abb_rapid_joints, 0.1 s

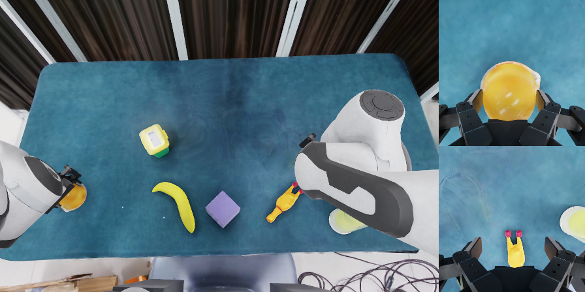R joints 1 -10 2 -159 1 149 6, 382 -232 135, 0 0 -100, -76 -65 0, 85. L joints 13 14 20 -154 -20 167 133, 320 491 27, 0 0 -100, -81 59 0, 71. Camera 135 20 860, 39 2 -92, 3 -100 -1
T_ROB_R: MoveAbsJ [0.7,-10.3,2.4,-158.9,0.9,148.8,6.2], vmax, fine, tool0;
T_ROB_R: g_MoveTo 84.5;
T_ROB_L: MoveAbsJ [12.7,14.2,19.7,-154.3,-20.4,166.8,132.8], vmax, fine, tool0;
T_ROB_L: g_MoveTo 70.7;

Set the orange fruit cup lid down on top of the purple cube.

T_ROB_R: g_MoveTo 85.0;
T_ROB_L: MoveAbsJ [12.1,13.6,20.3,-154.6,-19.6,166.5,132.2], vmax, fine, tool0;
T_ROB_L: g_MoveTo 30.8;
